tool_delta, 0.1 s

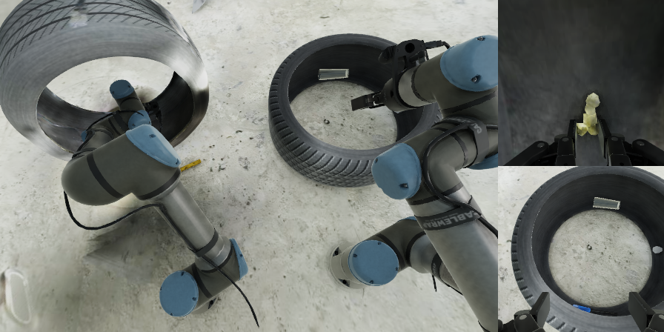R 274 569 413, -8 88 47, 99 0 17, 88. L -537 960 582, -8 100 -3, 41 0 -91, 28. Camera 994, -8 92 39, 100 9 0

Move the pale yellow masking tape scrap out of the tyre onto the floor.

L500506488500500500473
